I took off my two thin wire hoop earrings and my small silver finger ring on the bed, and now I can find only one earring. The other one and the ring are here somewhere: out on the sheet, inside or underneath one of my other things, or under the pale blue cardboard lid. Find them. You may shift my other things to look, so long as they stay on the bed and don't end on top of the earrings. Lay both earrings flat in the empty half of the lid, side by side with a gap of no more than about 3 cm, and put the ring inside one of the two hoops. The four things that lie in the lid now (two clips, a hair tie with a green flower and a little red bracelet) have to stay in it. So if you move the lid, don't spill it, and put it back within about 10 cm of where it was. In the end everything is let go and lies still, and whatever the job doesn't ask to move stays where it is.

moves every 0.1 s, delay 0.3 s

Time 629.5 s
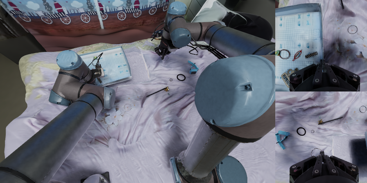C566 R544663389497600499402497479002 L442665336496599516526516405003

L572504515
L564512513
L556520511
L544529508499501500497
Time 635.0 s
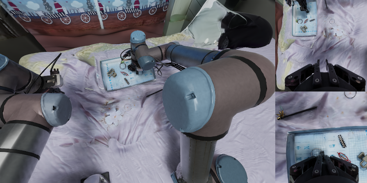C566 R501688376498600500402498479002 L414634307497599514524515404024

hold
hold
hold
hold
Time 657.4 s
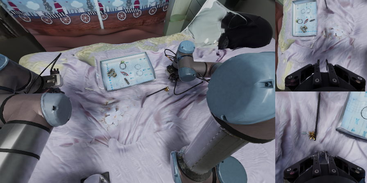C566 R564692364502600500444501583028 L414634307497599514524515404024

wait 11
R500501500
hold
hold
hold
hold
hold
R500501500
hold
hold
hold
hold
hold
R500501500
hold
hold
hold
hold
hold
R500500500
R500501500
hold
hold
hold
hold
hold
hold
R500501501
hold
hold
hold
hold
R500499500500500500495
R500499500500500500495
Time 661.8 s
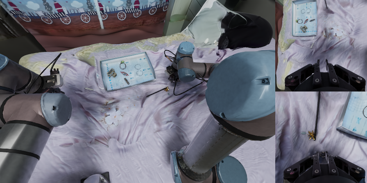C566 R564694364502600500444501583028 L414634307497599514524515404024

R500499500500500500491
R500499500500500500491
R500499500500500500476
R500499500500500500477
R500499500500500500480
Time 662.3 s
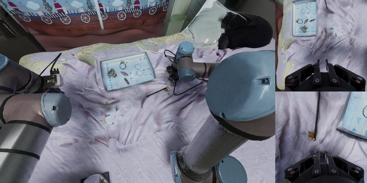C566 R564694364502600500444501583023 L414634307497599514524515404024

R500499500500500500480
R500499500500500500480
hold
R500492500
R500484500
R497466501
R495451502
R478441505
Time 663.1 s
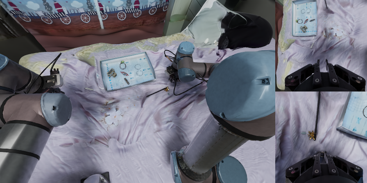C566 R564693364502600499444502583020 L414634307497599514524515404024

R463435509501500501490
R444447513
R429460515
R422474517
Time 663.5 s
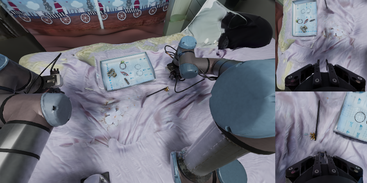C566 R563684364502600499444502583020 L414634307497599514524515404024

R418485517501500502490
R419493517
R422497516
R426500515
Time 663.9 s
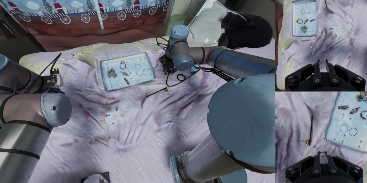C566 R545673368501600500444501583020 L414634307497599514524515404024

R430502514
R437507513500500502490
R442511512
R451518511
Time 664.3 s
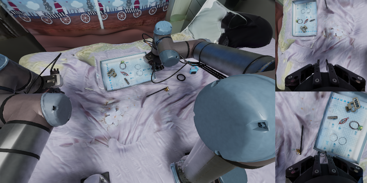C566 R529672372500600501444500583020 L414634307497599514524515404024

R458524509
R469529507
R477531506
R485531504
